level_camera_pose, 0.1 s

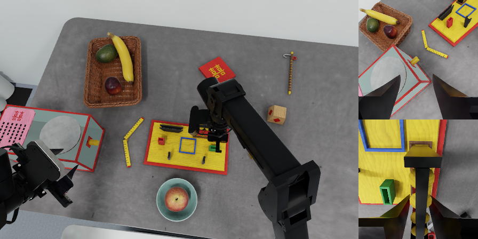R 132 718 249, 10 99 -2, 12 1 99, 28. L -271 554 122, 25 76 59, 66 32 -68, 49. Camera 765, 0 92 38, 100 0 0
R533680312510599498512501599028 L432638280525576559566532432049

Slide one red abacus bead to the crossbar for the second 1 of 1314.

R531677313508600499512500599028 L432638280525576559566532432050
